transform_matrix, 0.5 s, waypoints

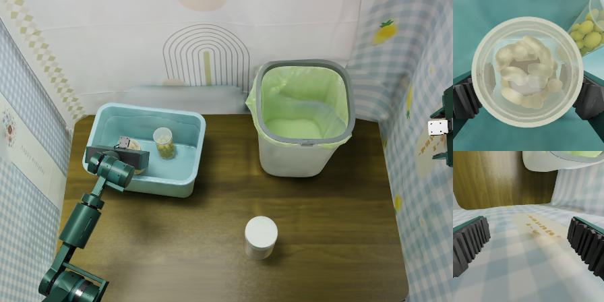R 467 -427 488, 28 -2 -96, 96 -2 28, 80. L 611 305 111, 49 -6 -87, -14 -99 -1, 66. Camera 27 23 1333, 44 0 -90, -1 -100 0
right matrix: 0.028 0.959 0.282 0.467 1.000 -0.024 -0.018 -0.427 -0.011 0.283 -0.959 0.488; gripper: 0.080
left matrix: 0.859 -0.143 0.492 0.611 -0.130 -0.990 -0.060 0.305 0.495 -0.012 -0.869 0.111; gripper: 0.066

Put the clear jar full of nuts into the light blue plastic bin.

left matrix: 0.864 -0.134 0.485 0.612 -0.122 -0.991 -0.056 0.305 0.488 -0.011 -0.873 0.104; gripper: 0.080
